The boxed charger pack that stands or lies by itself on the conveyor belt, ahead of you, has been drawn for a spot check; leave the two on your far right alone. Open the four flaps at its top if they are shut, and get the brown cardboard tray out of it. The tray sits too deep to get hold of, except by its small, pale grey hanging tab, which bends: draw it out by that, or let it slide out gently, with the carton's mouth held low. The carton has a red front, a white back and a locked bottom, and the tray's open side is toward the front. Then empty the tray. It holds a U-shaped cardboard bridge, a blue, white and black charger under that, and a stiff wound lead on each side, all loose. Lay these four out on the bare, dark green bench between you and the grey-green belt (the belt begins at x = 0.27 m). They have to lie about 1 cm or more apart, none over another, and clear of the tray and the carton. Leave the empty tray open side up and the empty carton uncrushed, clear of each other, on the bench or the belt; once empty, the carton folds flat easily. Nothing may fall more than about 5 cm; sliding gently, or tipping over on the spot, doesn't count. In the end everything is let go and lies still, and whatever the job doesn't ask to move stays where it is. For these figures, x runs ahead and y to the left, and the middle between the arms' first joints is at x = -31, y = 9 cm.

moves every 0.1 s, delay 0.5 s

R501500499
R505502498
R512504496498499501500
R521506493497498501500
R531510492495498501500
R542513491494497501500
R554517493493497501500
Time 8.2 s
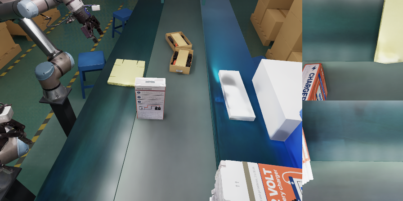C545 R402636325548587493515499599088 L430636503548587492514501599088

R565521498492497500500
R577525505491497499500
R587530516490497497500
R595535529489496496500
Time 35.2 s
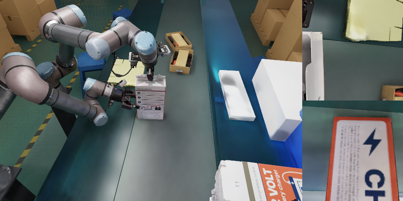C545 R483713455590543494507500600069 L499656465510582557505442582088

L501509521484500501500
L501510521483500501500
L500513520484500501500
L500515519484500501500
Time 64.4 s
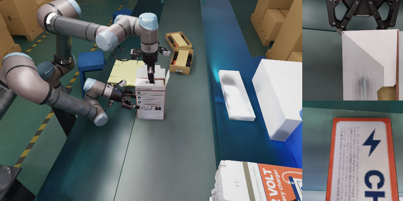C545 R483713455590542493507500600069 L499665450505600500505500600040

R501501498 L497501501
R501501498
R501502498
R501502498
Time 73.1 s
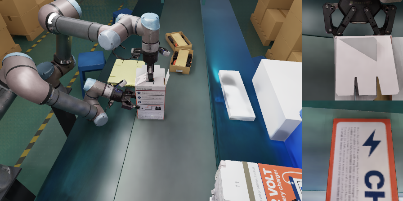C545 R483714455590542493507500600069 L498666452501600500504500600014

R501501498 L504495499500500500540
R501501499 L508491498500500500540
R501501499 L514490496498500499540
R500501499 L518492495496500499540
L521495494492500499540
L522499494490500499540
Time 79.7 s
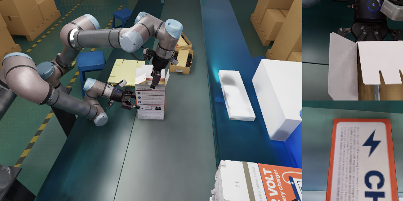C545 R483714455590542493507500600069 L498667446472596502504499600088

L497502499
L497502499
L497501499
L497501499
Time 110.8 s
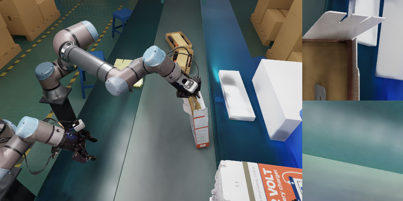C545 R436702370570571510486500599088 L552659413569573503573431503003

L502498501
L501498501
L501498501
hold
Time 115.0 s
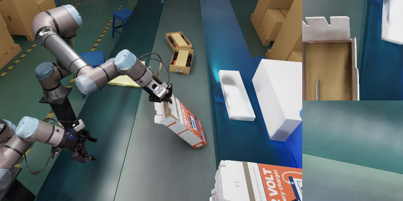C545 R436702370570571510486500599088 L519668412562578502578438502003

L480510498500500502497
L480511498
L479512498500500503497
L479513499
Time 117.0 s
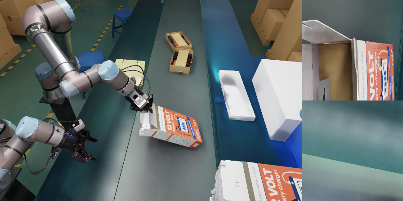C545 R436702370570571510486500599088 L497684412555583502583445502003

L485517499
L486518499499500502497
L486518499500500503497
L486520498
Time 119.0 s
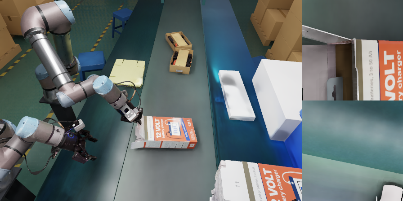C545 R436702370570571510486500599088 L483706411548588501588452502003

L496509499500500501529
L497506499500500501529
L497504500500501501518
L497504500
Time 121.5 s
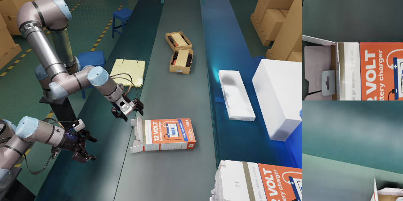C545 R436702370570571510486500599088 L478693411545589501589455502088

hold
hold
L505503500498501502500
L511505500495503504500
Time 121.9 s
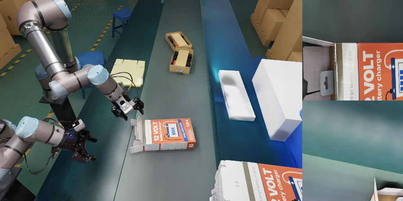C545 R436702370570571510486500599088 L478692411545589501589455502088

L516507501494504507500
L520509501492505508500
L520508501493505508500
L520508502492505508500
L521509502492506508500
L521509502492506509500
L522510502491506509500
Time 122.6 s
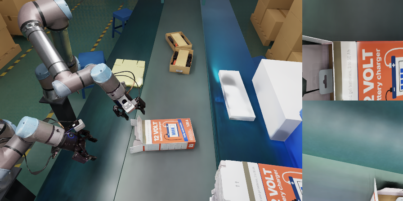C545 R436702370570571510486500599088 L481693411542591497591458501088

L521509502492505508500
L520510502492505508500
L520512503492505508500
L519513503492505508500
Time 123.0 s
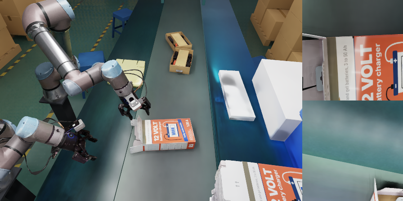C545 R436702370570571510486500599088 L486695412535593489594465500088

L520514503491506508500
L519514503491505508500
L518515504491505508500
L517516504491505507500
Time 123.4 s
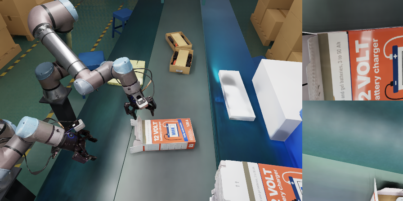C545 R436702370570571510486500599088 L491697412528594481596471498088

L517518505491505507500
L517518505491505507500
L517519505490504507500
L514515504492503506500
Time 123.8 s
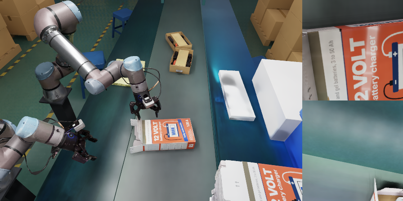C545 R436702370570571510486500599088 L496700413521594473597477495088

L514516504492503506500
L514516504492503505500
L515517504491504506500
L515518504491504506500
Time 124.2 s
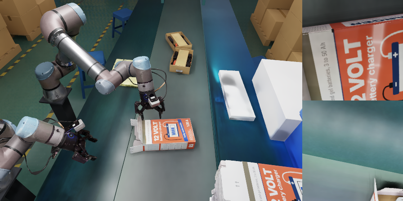C545 R436702370570571510486500599088 L500703414514593465598482493088

L516519505491504506500
L513516504492504506500
L513517504492504506500
L514517504492504506500
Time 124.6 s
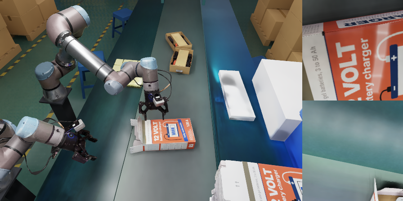C545 R436702370570571510486500599088 L503707415509591459599486491088

L514517504492504506500
L515517505491504506500
L514517505492503506500
L513516504492503506500
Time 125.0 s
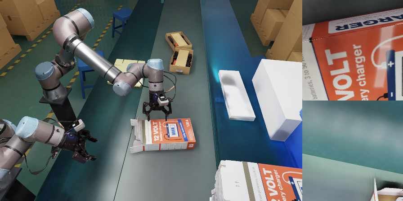C545 R436702370570571510486500599088 L507710416503588452599490489088

L510513503494502504500
L509513503495502504500
L508512503495502503500
L507512503496502503500
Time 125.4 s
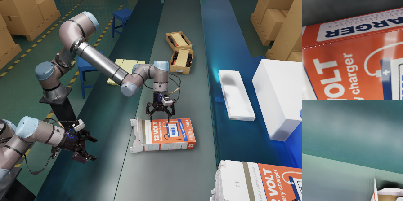C545 R436702370570571510486500599088 L510714417497584446599494486088

L507512502496502503500
L506512502496502503500
L506511502497502503500
L505510502497502503500
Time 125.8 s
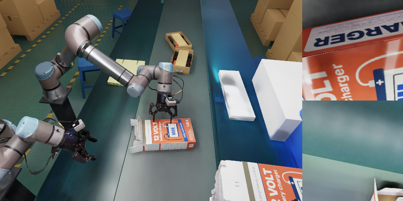C545 R436702370570571510486500599088 L513716417493581441599497484088

L504509502497501503500
L503508501498501502500
L502508501
L501508500
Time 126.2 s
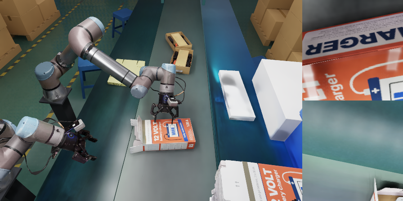C545 R436702370570571510486500599088 L514719418491579439598498483088

L501508500
L500508500
L500508500
L500507500
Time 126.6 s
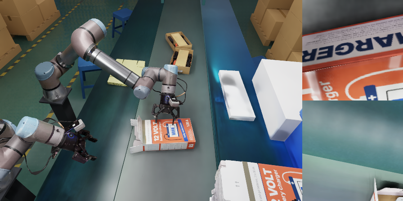C545 R436702370570571510486500599088 L515720418489577437598500482088

L500507500
L500507500
L500507500
L499507500
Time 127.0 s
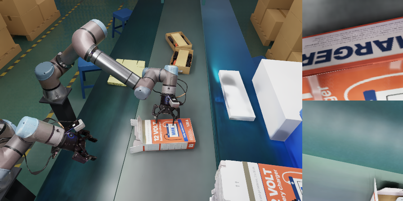C545 R436702370570571510486500599088 L516721418488577437598500482088

L499507500
L499507500
L499508500
L499508500
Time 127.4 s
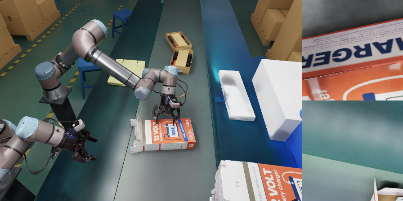C545 R436702370570571510486500599088 L516722418488577437598500482088

L499507500
L499506500
L499505500
L499505500
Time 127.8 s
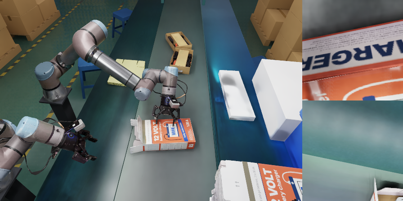C545 R436702370570571510486500599088 L516723418488577437598500482088

L499504500
L500503500
hold
hold
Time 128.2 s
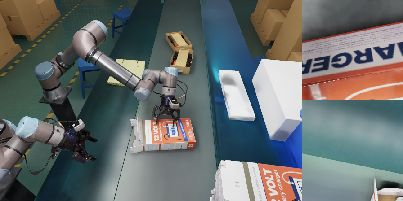C545 R436702370570571510486500599088 L516724418488577437598500482088

hold
R505501503
R520504511500501502500
R540508526500503503500
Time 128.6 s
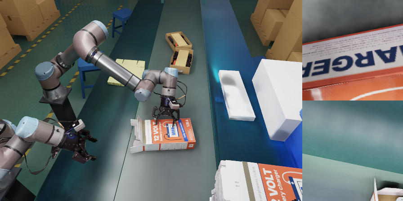C545 R436702370570571510486500599088 L516725418488577437598500482088

R562515547499505504500
R578524571499507503500
R584534594499508502500
R566529581499507501500
R558534590500507499500
R546534589500506498500
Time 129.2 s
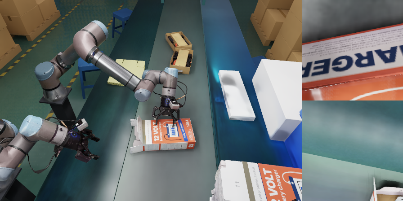C545 R442703373569572509488500599088 L516725418488577437598500482088

R535530578500505498500
R523523557500503498500
R513514537
R507508520
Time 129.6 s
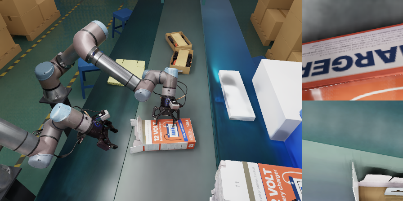C545 R461710392568573504494500600088 L516725418488577437598500482088

R504504510
R502502505
R501501502
hold
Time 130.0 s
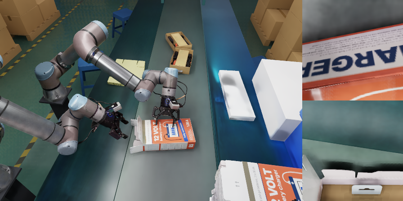C545 R469716409569572501498500600088 L516725418488577437598500482088

hold
hold
hold
R504504499500500500489
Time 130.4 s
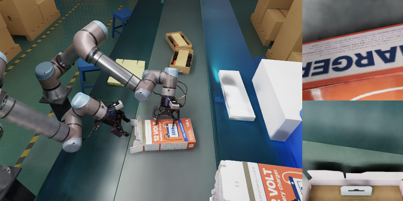C545 R470717411569572501498500600088 L516725418488577437598500482088

R507509499500500501489
R511513499500500501489
R514516499
R515518499500500501493
R516519498
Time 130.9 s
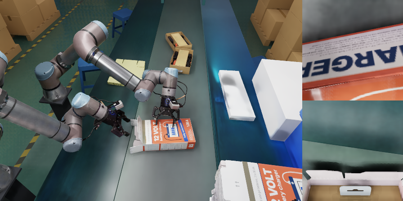C545 R470718412569572501498500600088 L516725418488577437598500482088

R516519498500499501500
R513515498
R513515498
R513515499500499502500
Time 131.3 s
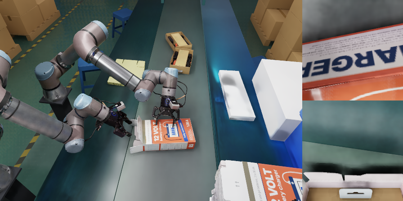C545 R473721411569573501498500600077 L516725418488577437598500482088

R513516499
R513515499
R512515499
R512514498
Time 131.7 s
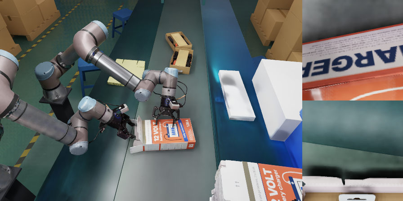C545 R476725411568573502497500600076 L516725418488577437598500482088

R511513498
R510512498
R507509499
R506508499
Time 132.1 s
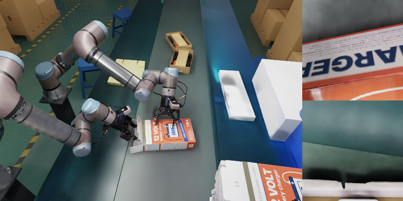C545 R479728411568574502497500600076 L516725418488577437598500482088

R506507499
R506507499
R505507499
R505506499
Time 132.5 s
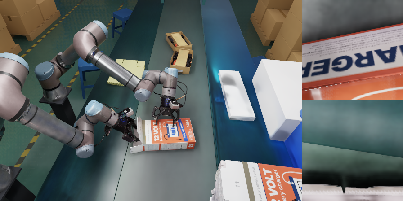C545 R482731411567574502497500600076 L516725418488577437598500482088

R505506500
R504505500
R504505500
R504505499
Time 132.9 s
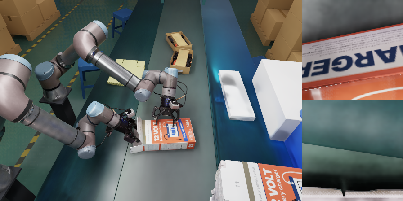C545 R483733411567574502497500600076 L516725418488577437598500482088

R503504499
R503504499
R503503499
R503503499
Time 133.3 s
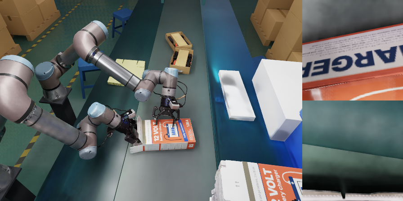C545 R484734411567574502497500600076 L516725418488577437598500482088

R503503499
R503503499
R503504499
R502504499
